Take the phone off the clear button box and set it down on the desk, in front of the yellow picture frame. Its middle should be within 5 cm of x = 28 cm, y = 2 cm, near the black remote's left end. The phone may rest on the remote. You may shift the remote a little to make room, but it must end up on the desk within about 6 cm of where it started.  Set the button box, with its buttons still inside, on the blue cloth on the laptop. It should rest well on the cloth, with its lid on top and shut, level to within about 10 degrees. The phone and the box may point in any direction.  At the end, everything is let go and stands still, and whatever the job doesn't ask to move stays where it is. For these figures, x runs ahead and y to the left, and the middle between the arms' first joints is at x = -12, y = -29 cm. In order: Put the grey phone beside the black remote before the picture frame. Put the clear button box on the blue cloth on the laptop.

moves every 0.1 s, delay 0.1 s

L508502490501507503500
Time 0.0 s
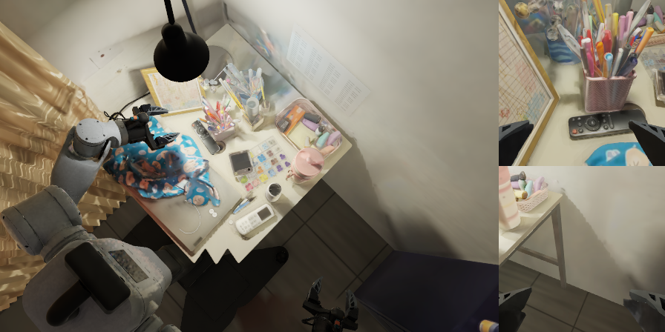C579 R561753213534558574592496461079e467741149 L438758337572558537546499411079e352742249

L516504479501514506500
L520505474501517508500
L519506474501517508500
L520505474502517508500
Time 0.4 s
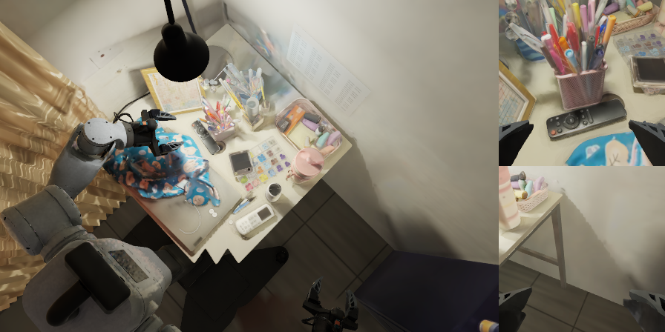C579 R561753213534558574592496461079e467741149 L445760328573565522526504403079e348739257

L520505475502517508500
L520504475502518508500
L520505476502518508500
L519505480502517508500
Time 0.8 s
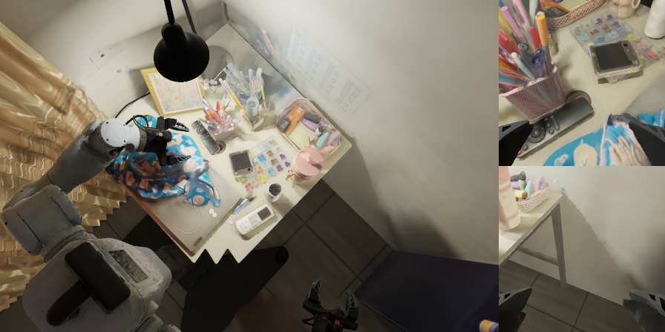C579 R561753213534558574592496461079e467741149 L453762318568573506500508400079e346736272

L519505483503517507500
L518504487504518507500
L518504489503518507500
L517503493504518507500
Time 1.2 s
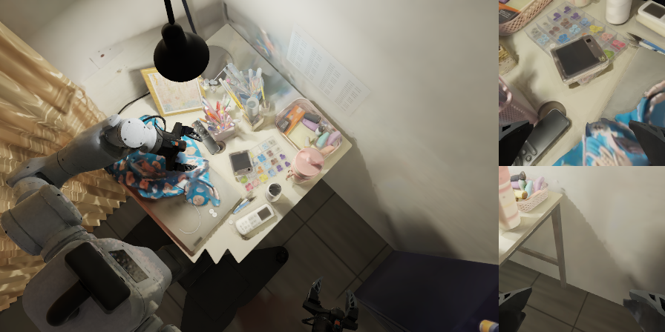C579 R561753213534558574592496461079e467741149 L460764311560580493475510404079e350731289

L517503495505518507500
L517503496505518506500
L517503496504518506500
L516503496504517507500
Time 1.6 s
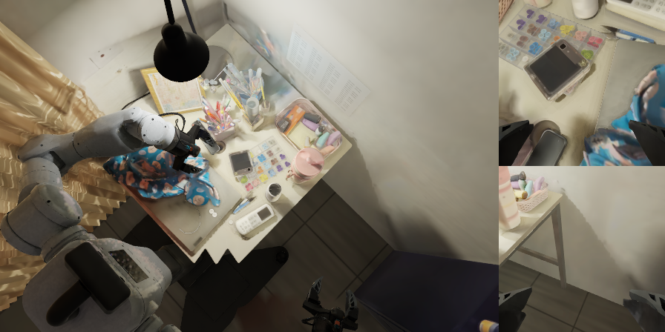C579 R561753213534558574592496461079e467741149 L467765308549585483449512415079e360727304

L517503497505517507500
L518503496505518506500
L518502495504518506500e535484524
L519504496504517506500e536481523
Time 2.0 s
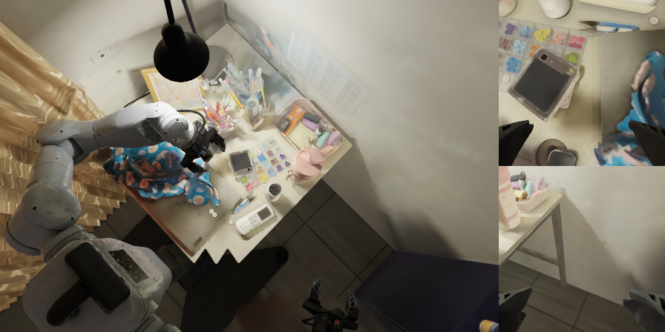C579 R561753213534558574592496461079e467741149 L473767306536591477428511431079e373723313

L519506499505517507500
L521509500505518507500
L523511502505517507500
L521512504504514506500e538484509
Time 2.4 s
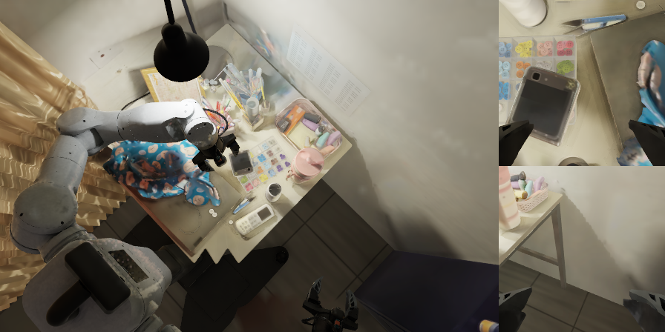C579 R561753213534558574592496461079e467741149 L481770306520595476412507452079e388718319

L519512505503511505500e532481508
L510508507503506503500
L509506504502505502500
L510508504502506502500
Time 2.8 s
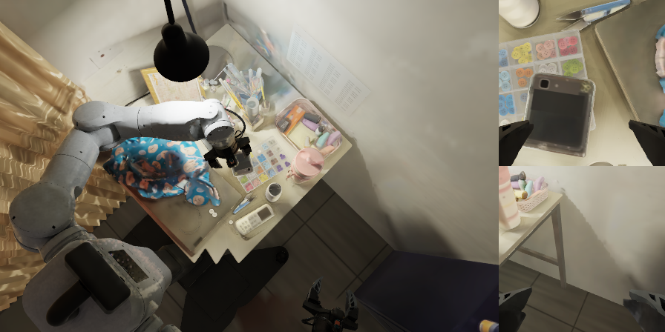C579 R561753213534558574592496461079e467741149 L486774308513597477407504463079e399713321

L508505502501504502500e513485505
L506504502501503502500e511482507
L505505507503503502500
L506505504501503502500
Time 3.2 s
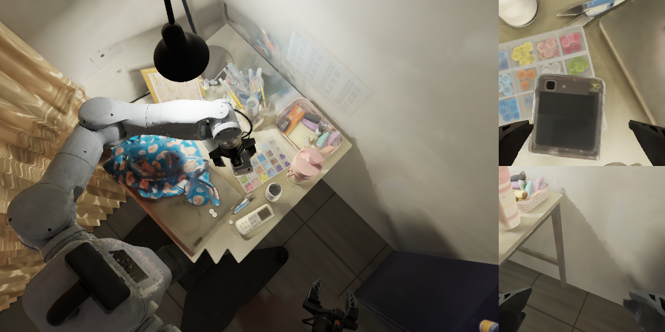C579 R561753213534558574592496461079e467741149 L489776309509597479405502469079e404709321

L504503501
L503502501501502500500e506485504
L503503501501503501500e507482505
L502503506502502502500
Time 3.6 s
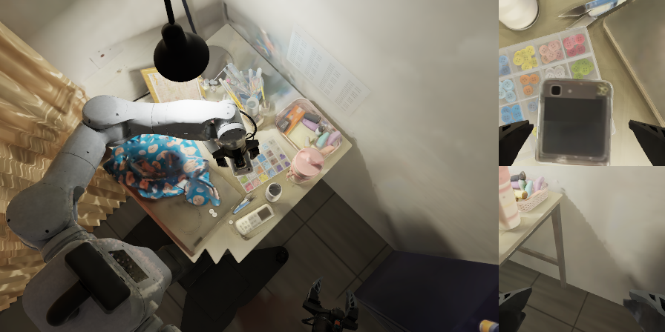C579 R561753213534558574592496461079e467741149 L491778309507597479404501472079e408707322

L504503503501502501500
L505503501501503501500
L504502501e507489502
Le503489503
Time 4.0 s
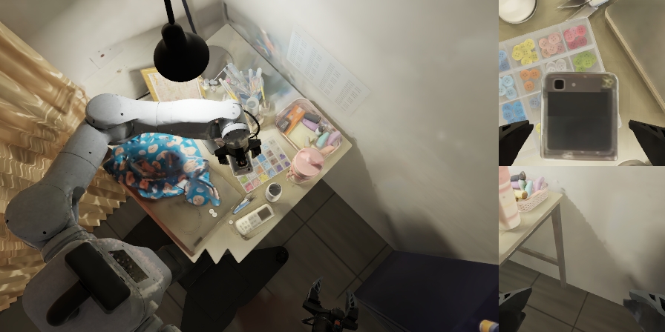C579 R561753213534558574592496461079e467741149 L492779309505598479403500475079e410704322

L500500503
hold
hold
hold
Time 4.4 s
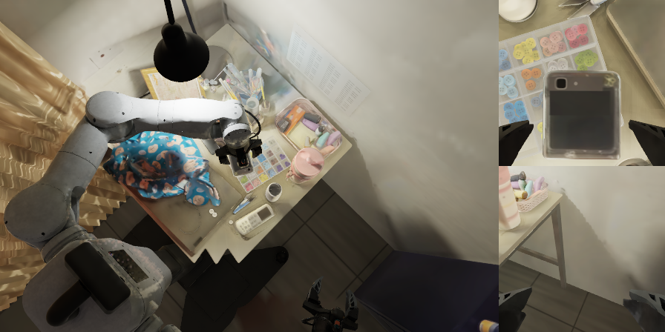C579 R561753213534558574592496461079e467741149 L492779310505598480403500475079e411702322

hold
L500503497
L499507496
L499509495
L499509494
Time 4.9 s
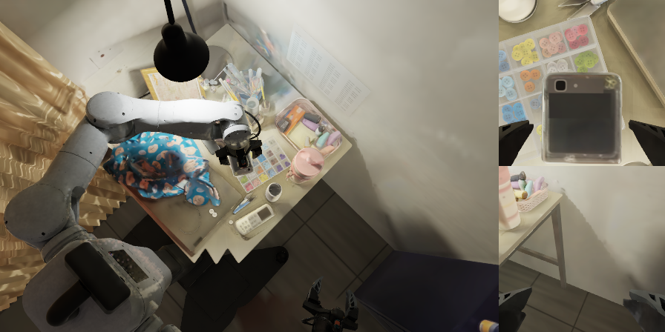C579 R561753213534558574592496461079e467741149 L492781309505598480403500475079e411702322

L500510496e502495501
L499510498e502493502
L498508503
L500506502
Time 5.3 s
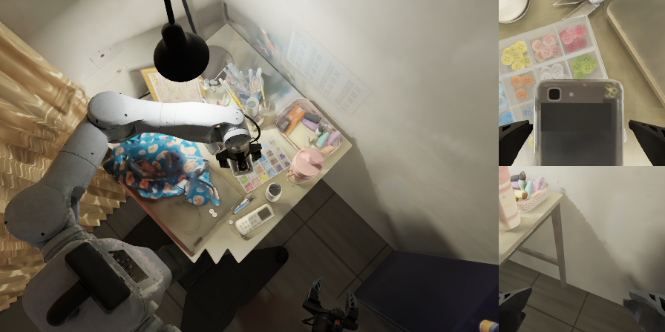C579 R561753213534558574592496461079e467741149 L492784308505598480403500475079e412702322

L500505500
L500506499
L499506500
L499506500e502496501
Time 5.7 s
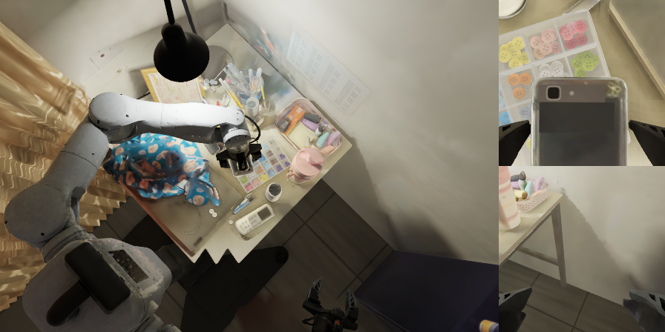C579 R561753213534558574592496461079e467741149 L492786308505598480403500475079e412702322

L500504500e502494501
L500501502501500500483
L500500501500500500483
L500500500500500500488
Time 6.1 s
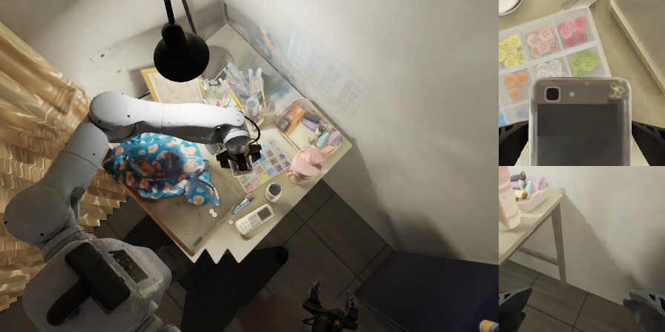C579 R561753213534558574592496461079e467741149 L492787308505598480403500475075e412701322

L500500500500500500488
L500500500500500500488
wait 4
L495489500
L490477499500498500490
L482476501500495499490
L477482502500493498490
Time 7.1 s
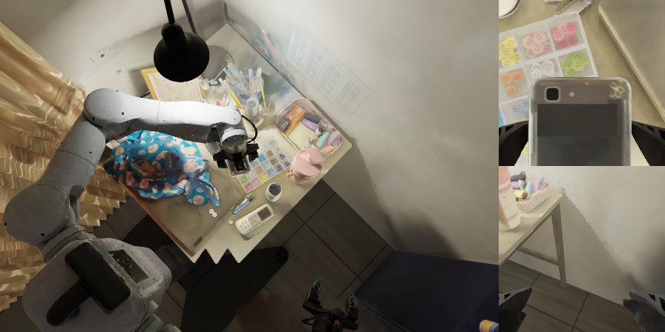C579 R561753213534558574592496461079e467741149 L488781308506598480404500472075e407699324

L472490502500492499490
L471493501500491499490
L470495501500491499490
L469495501500491499490
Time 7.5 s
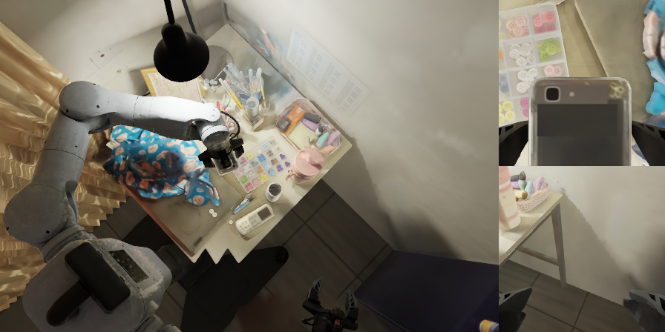C579 R561753213534558574592496461079e467741149 L476779309509598482409501459075e393697327

L469495501500490499490
L469495502501490499490
L469495502500489499490
L470494502499488500490
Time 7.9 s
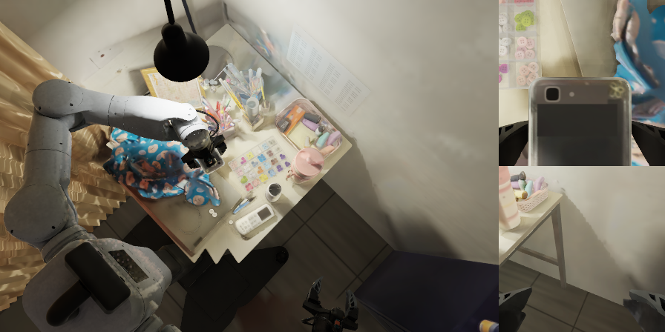C579 R561753213534558574592496461079e467741149 L463777310513598484416502446075e378695327

L470492505499485501490
L472490506499482501490
L474491509499482501490
L475492511499482501490
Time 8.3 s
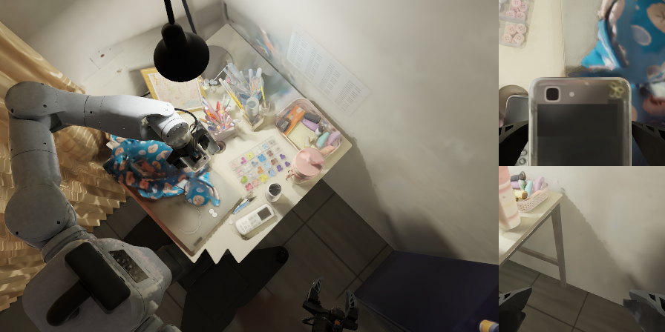C579 R561753213534558574592496461079e467741149 L451774313514598485432499427075e366693324

L481496519500482500490
L487499526500483500490
L492503530500485500490
L495506533501486499490
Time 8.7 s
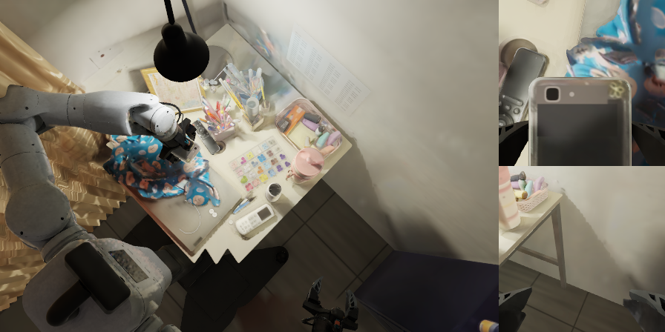C579 R561753213534558574592496461079e467741149 L445774321517598488451498413075e358692322

L496507533501487499490
L495507533501487500490
L497506529501488500490
L498506525501490500490
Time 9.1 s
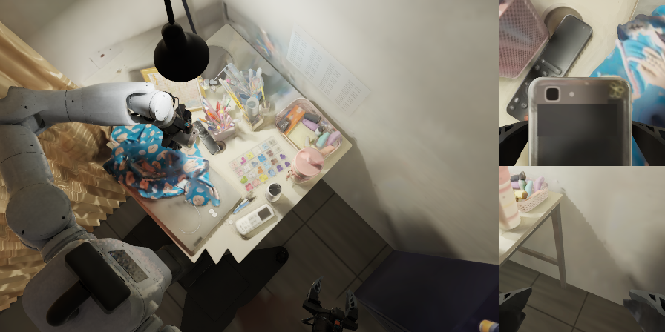C579 R561753213534558574592496461079e467741149 L444777334519598493468500405075e357692321

L499503514500495500490
L500503512500495500490
L501504512500494499490
L500503510501496499490
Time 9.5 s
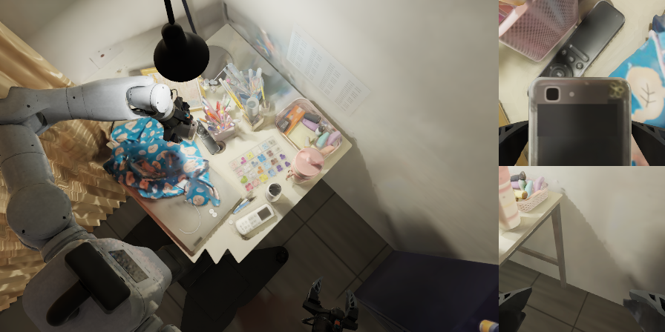C579 R561753213534558574592496461079e467741149 L443779339520598495476500403075e358693321

L500503508500497500490
L501503508500496500490
L501503509500496500490
L501501505
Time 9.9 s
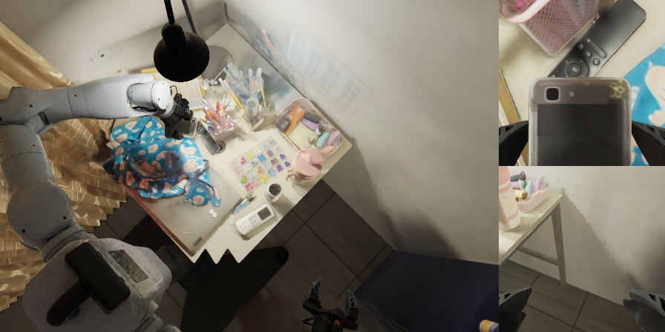C579 R561753213534558574592496461079e467741149 L443781342520598496480500402075e358693321

L501501504
L501502504500498499490
L501503505
L501503505501498500490
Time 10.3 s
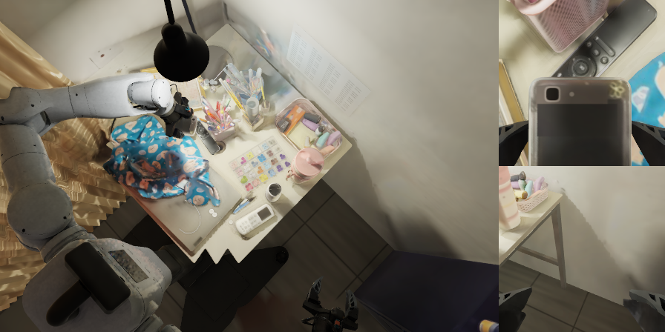C579 R561753213534558574592496461079e467741149 L443782343520598496483499402075e359694321

L502502505501497500490
L501501502
hold
hold
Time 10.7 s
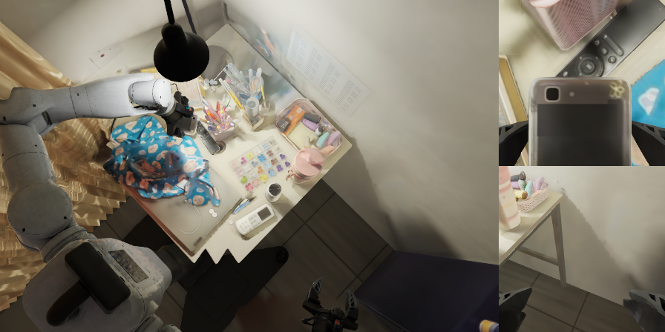C579 R561753213534558574592496461079e467741149 L443783344520598497485500401075e359695321

L501499502
L501499502
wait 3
L502503502
L503507503
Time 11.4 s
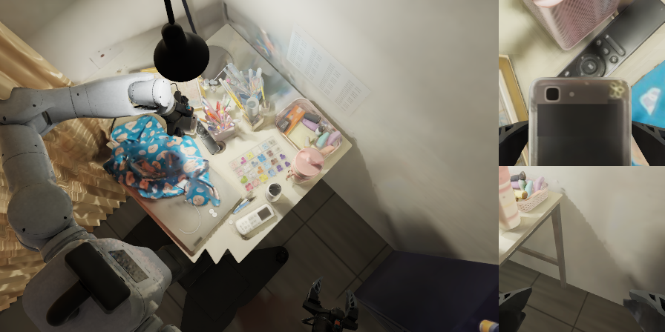C579 R561753213534558574592496461079e467741149 L444783345521598497485500401075e359695321

L502509503
L500510502
L500507501
L500506500
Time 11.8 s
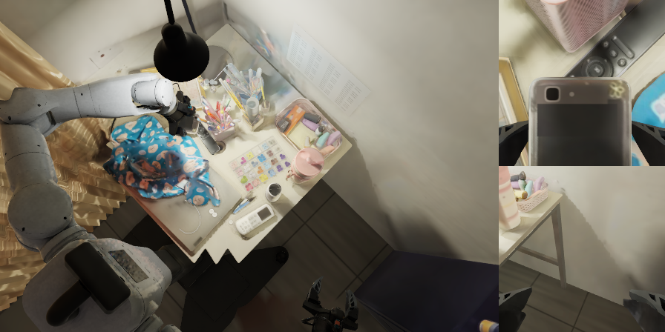C579 R561753213534558574592496461079e467741149 L444786346521598497485500401075e361696322

L500506501
L499507500
L499505500
L499505500
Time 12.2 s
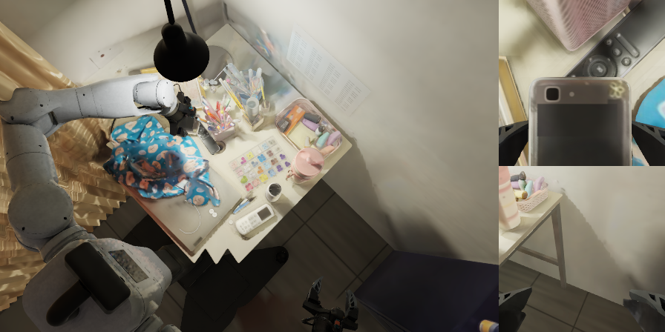C579 R561753213534558574592496461079e467741149 L444788346521598497485500401075e361697322

L499506500
L499505499
L499503499499500500514
L499502499500500500505e502496502
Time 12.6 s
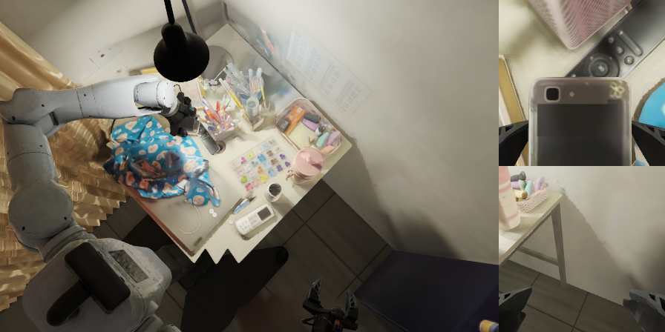C579 R561753213534558574592496461079e467741149 L445789347521598497485501401075e362697322

L499502499e502496502
hold
hold
hold
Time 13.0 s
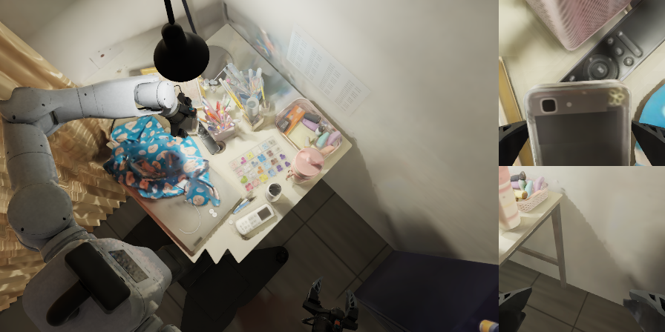C579 R561753213534558574592496461079e467741149 L445789346521598497485501401078e362696322

hold
hold
hold
hold
